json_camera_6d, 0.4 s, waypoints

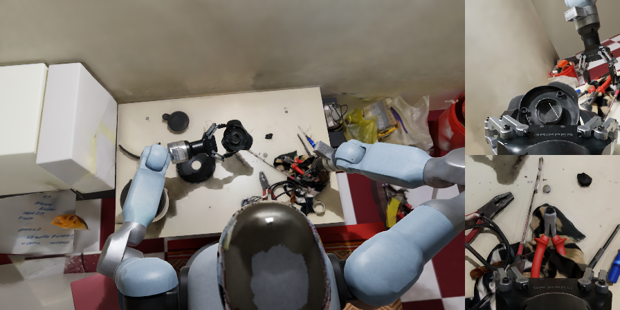R 275 52 1340, -31 16 94, 46 -84 30, 76. L 13 -62 1253, 93 -25 28, 21 96 16, 96. Camera 1329, -2 -33 -94
{"right": {"position": [0.275, 0.052, 1.340], "rotation": [-0.834, -0.522, -0.181, 0.460, -0.837, 0.295], "gripper": 0.076}, "left": {"position": [0.013, -0.062, 1.253], "rotation": [0.308, 0.086, -0.948, 0.212, 0.965, 0.156], "gripper": 0.096}}

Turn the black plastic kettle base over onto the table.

{"right": {"position": [0.279, 0.037, 1.281], "rotation": [-0.801, -0.557, -0.219, 0.480, -0.816, 0.321], "gripper": 0.075}, "left": {"position": [0.013, -0.062, 1.254], "rotation": [0.308, 0.086, -0.948, 0.212, 0.965, 0.156], "gripper": 0.055}}
